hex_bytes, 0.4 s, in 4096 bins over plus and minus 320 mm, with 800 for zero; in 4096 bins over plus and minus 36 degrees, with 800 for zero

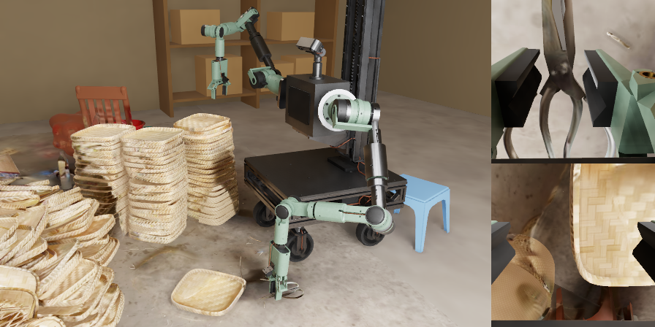R -140 450 2268, -4 99 11, -62 6 -79, 74. L 109 990 1329, -6 100 -1, -42 -2 91, 29. Camera 1094, 0 34 94, 100 0 0

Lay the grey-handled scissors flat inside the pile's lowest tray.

8008008008008008000039419328C97D37E47D2FFF
